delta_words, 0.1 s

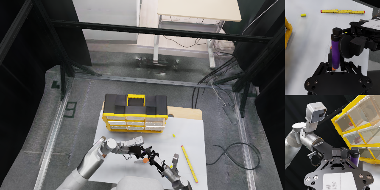R 56 1115 237, -72 -29 63, 42 53 73, 0. L 41 1171 253, 80 60 4, 18 -19 -96, 16. Camera 1346, 2 87 49, 100 -2 0

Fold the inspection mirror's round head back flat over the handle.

R left 3 down 10 away 1 tipaway 0 L right 0 tipaway 0 close 16
